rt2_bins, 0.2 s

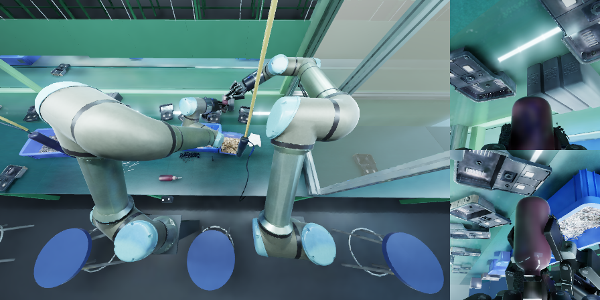R 702 -2 193, -30 85 -43, -94 -34 -1, 18. L 694 15 141, 63 -52 -58, 64 77 0, 37. Camera 75 4 756, 45 1 -89, 1 -100 0

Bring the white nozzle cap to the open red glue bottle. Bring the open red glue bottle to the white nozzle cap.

0 128 128 128 128 128 128 255 128 128 128 128 128 128 255
